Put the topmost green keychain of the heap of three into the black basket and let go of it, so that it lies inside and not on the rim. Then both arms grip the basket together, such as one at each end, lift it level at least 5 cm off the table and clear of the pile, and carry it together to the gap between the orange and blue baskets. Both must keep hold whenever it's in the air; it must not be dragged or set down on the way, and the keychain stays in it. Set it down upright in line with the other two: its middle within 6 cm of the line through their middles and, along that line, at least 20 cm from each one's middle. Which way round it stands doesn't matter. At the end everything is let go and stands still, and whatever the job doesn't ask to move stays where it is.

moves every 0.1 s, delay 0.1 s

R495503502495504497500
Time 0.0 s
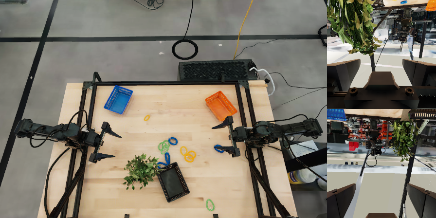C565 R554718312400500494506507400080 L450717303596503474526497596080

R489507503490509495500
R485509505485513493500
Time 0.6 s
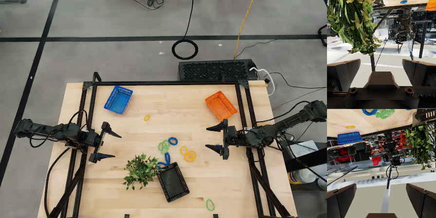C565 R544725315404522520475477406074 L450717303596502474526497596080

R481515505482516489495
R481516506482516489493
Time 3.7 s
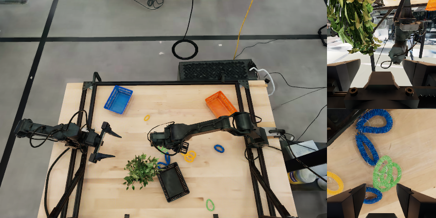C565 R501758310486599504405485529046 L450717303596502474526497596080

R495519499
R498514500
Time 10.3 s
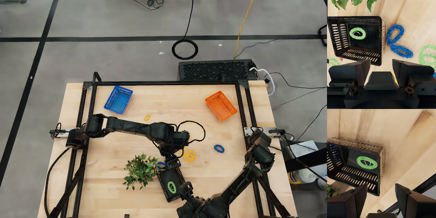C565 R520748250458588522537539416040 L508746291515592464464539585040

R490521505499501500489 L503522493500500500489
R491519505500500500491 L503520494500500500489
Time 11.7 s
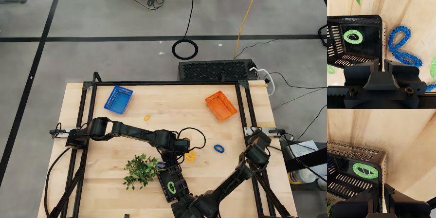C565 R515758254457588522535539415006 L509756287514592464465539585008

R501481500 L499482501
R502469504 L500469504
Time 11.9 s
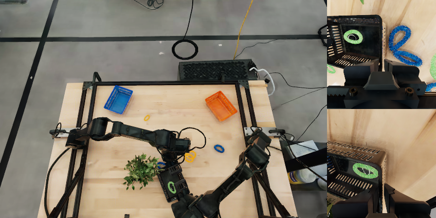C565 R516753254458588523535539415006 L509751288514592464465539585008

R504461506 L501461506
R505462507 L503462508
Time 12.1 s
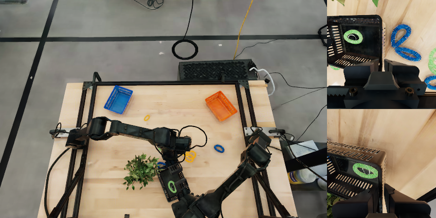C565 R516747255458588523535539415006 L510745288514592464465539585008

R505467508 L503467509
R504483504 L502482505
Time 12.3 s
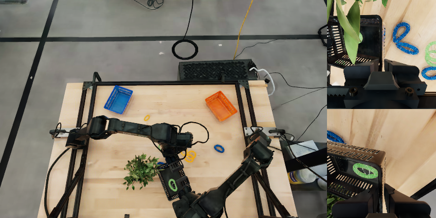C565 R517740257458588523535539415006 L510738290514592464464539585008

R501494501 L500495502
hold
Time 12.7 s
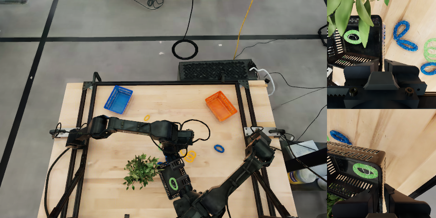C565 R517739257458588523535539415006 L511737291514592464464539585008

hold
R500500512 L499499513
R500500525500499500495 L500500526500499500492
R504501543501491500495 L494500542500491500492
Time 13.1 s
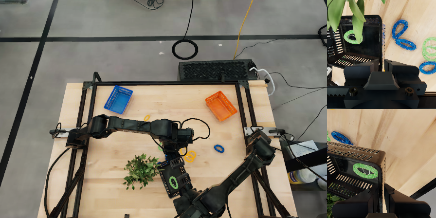C565 R517739262458588523535539415006 L510737295514592464464539585008

R507501555502484501495 L490500552500484500492
R509502563502481501495 L487501556500481500492
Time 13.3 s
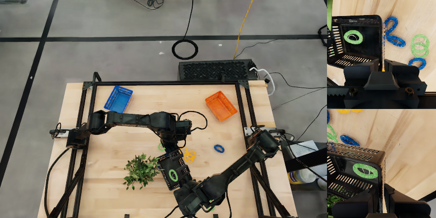C565 R518739272456588518544539419006 L508737305518592465456539581008

R509501565501481501495 L487500557500481500492
R509500566501480500495 L486501556500481500492
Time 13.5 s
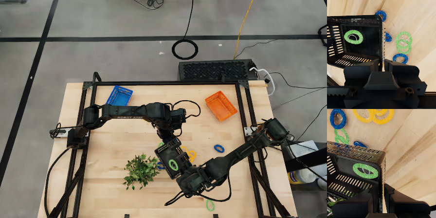C565 R520739286454588512554539426006 L506737317522592468445539574008

R509500566502480500495 L487500555500481500492
R509500568502481501495 L487501554500480500492
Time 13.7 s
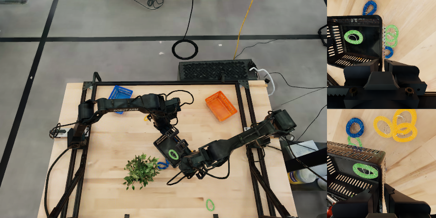C565 R522739303453588504566539436006 L502737331527592472434539564008

R509500568502481501495 L487501553500480500492
R508499569502480500495 L488500552500480500492
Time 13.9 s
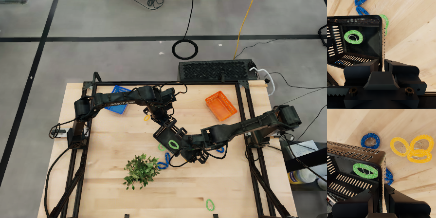C565 R523739313452588500572539443006 L501737339530592475427540556008

R508499569502480500495 L488500551500481500492
R507499570501481500495 L488500551500481501492
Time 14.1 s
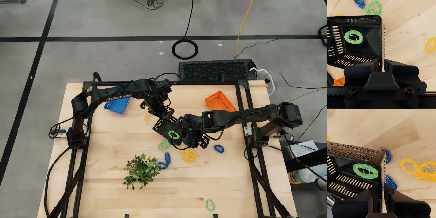C565 R524739327453588493579539454006 L498737349534592479420540546008

R506500570501481499495 L489500551500481500492
R504499566501487500495 L493500554500487500492
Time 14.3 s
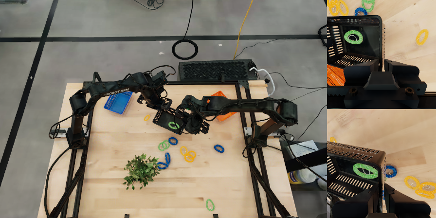C565 R524739341454588487585539464006 L496737360536592484415539535008

R503500563501493500495 L496501556500493501492
R501514554 L498514552
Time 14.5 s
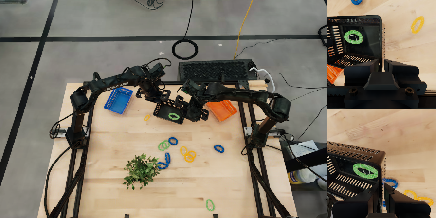C565 R525739354455588484587539469006 L495737371537592486413539530008

R500526547 L499527546
R500534527 L499535527
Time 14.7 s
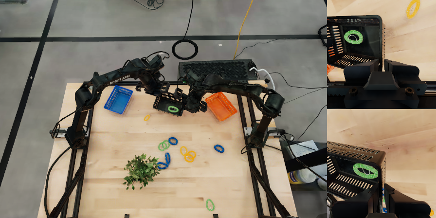C565 R524745363455588484587539470006 L495742381537592486413539530008

R500534513 L500534512
R501527502 L500528502
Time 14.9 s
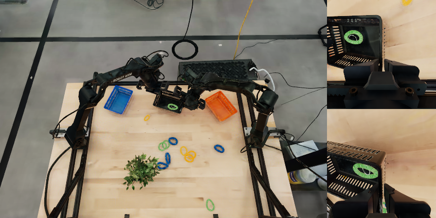C565 R524751366455588484587539470006 L495748383537592486413539530008

R502519501 L500520502
R501513501 L500515501
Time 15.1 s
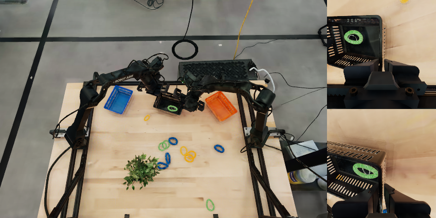C565 R524755366455588484587539470006 L495752383537592486413539530008

R501514501 L500514501
R501508501500501499514 L500509501501500500514
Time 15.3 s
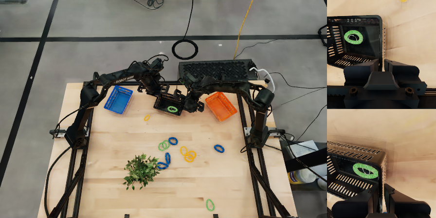C565 R524758366455588484587539470006 L495755383537592486413539530008

R502503501500501499507 L499504500
R502500500500500500519 L499501500500500501518
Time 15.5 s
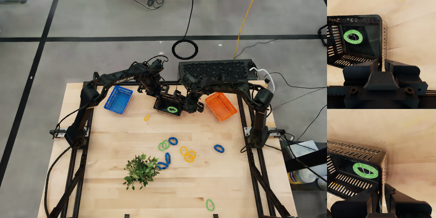C565 R524758365455588483587539470015 L494757385536592487412538530019

R502499501500501500513 L501498499500500500508
R501499501500501500509 L502498499
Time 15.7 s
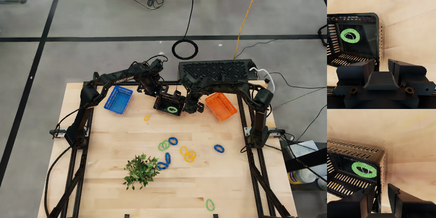C565 R524758365455588483587539470026 L494756385536592487412538530027

R501500502 L502500498
R502500502 L502500498
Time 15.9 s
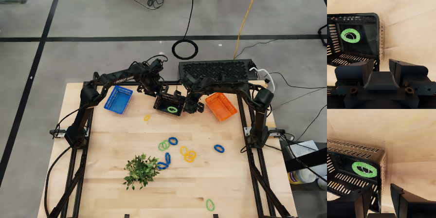C565 R524758365455588483587539470027 L494756385536592487412538530027

R502500502 L501500498
R501500502 L502499498
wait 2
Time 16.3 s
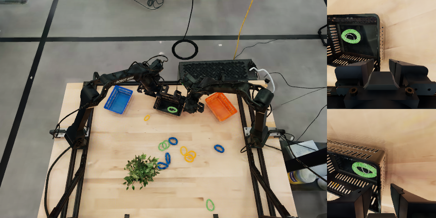C565 R524758365455588483587539470027 L494756384536592487413538530027

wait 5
R506489502 L495489501
R512478504 L490477503
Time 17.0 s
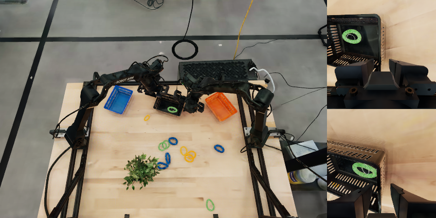C565 R526755366455588484587539469027 L494753384536592487413538530027

R520465505500500500505 L483463506500501500505
R525459504501499500505 L478456508500501500505
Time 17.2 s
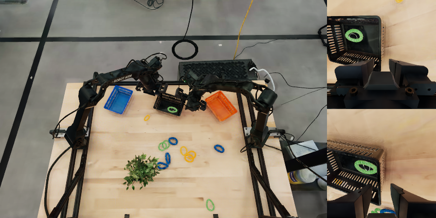C565 R529750367455588484587539469028 L491748385536592487413539530029

R524462501500500500505 L479460507501500500505
R520470499 L481469505
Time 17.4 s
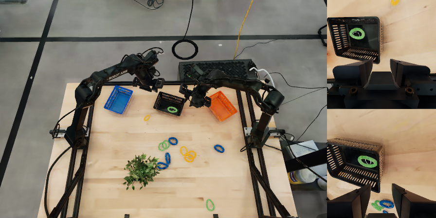C565 R535741368455588484587539469032 L486738387536592487413539530033

R511485498 L489485503
R503495499 L496495501
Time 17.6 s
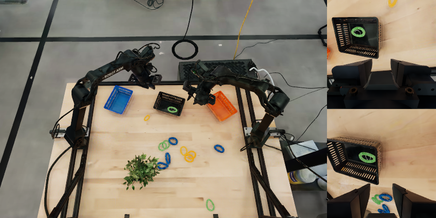C565 R537738368455588484587539469033 L484735388536592487413538530033

hold
hold
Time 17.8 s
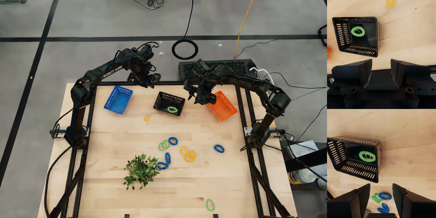C565 R536738368455588484587539469033 L484735388536592487413538530033

hold
hold
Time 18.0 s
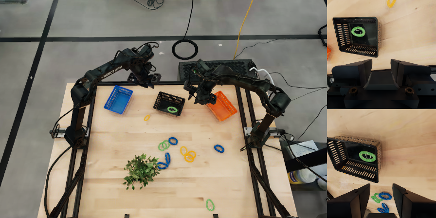C565 R536738368455588484587539469033 L484735387536592487413538530033

hold
hold
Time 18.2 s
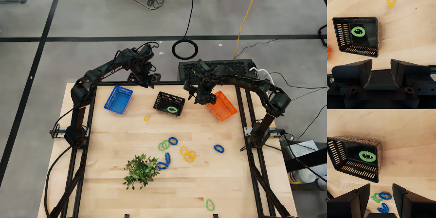C565 R536738368455588484587539469033 L484735387536592487413538530033

hold
hold
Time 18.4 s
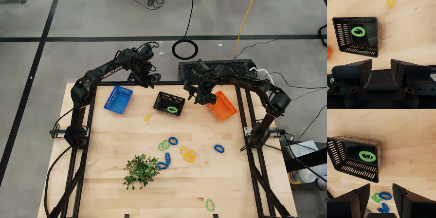C565 R536738368455588484587539469033 L484735387536592487413538530033

hold
hold
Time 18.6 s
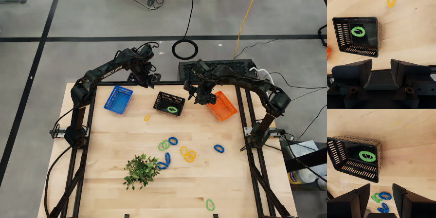C565 R536738368455588483587539469033 L484735387536592487413538530033

hold
hold
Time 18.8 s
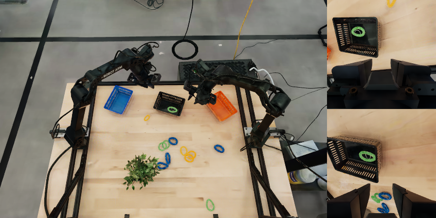C565 R536738368455588483587539469033 L484735387536592487413538530033

hold
hold
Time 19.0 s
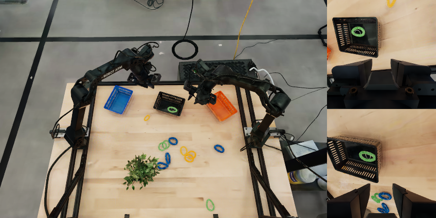C565 R536738368455588484587539469033 L484735387536592487413538530033

done
